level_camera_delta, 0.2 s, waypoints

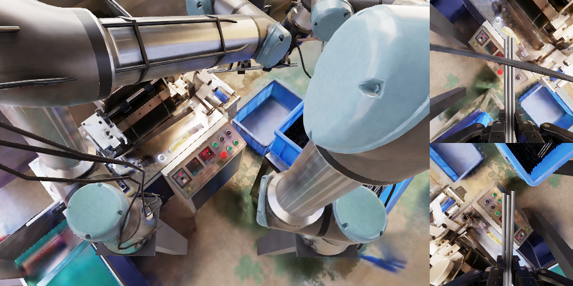R 151 617 555, -36 93 -3, 8 0 -100, 13. L 71 621 549, 0 100 0, -8 0 100, 13. Camera 1191, -1 90 43, 100 2 0

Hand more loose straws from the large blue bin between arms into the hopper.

R499500500499500501509 L499501500500499500499
